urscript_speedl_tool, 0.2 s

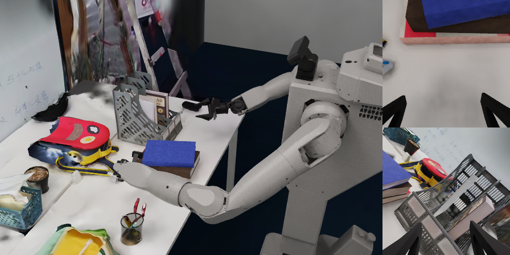R 31 1166 1856, -99 0 -16, -13 -66 74, 56. L -235 1265 1449, 18 77 62, 96 0 -28, 89. Base. Camera 1360, 0 56 83, 100 0 0

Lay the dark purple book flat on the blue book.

speedl(in_tool([0.012, 0.056, 0.016, -0.17, -0.45, 0.59]), a=5) # right
rq_move(98) # right
speedl(in_tool([0.000, 0.000, 0.000, 0.00, 0.00, 0.00]), a=5) # left
rq_move(1) # left
set_base([0.000, 0.000, 0.00])
